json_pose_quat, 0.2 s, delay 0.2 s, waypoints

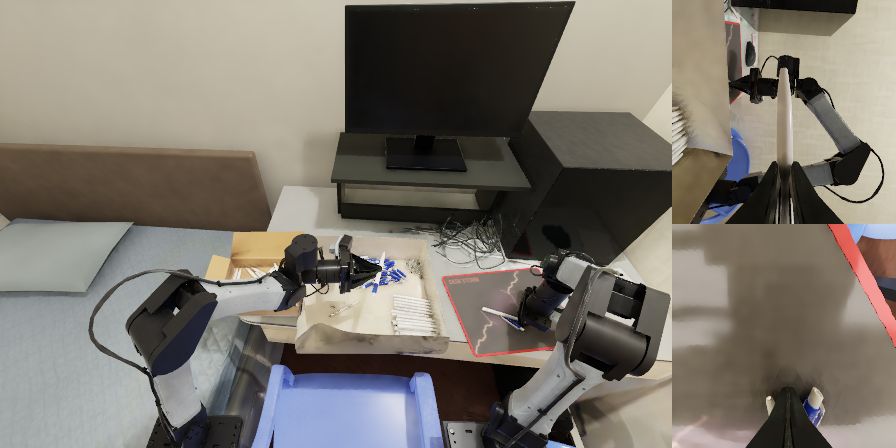R 272 -495 13, -1 1 -100, -86 52 2, 0. L 305 -79 208, 9 -99 -8, 8 -7 99, 9. Camera -105 -14 791, 70 4 -72, 3 -100 -3
{"right": {"position": [0.272, -0.495, 0.013], "rotation": [0.003, 0.492, -0.871, -0.007], "gripper": 0.000}, "left": {"position": [0.305, -0.079, 0.208], "rotation": [0.679, 0.731, 0.059, 0.005], "gripper": 0.009}}

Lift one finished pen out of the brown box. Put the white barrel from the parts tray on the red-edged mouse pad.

{"right": {"position": [0.268, -0.494, 0.010], "rotation": [0.008, 0.492, -0.871, -0.011], "gripper": 0.022}, "left": {"position": [0.305, -0.079, 0.207], "rotation": [0.680, 0.731, 0.061, 0.003], "gripper": 0.004}}
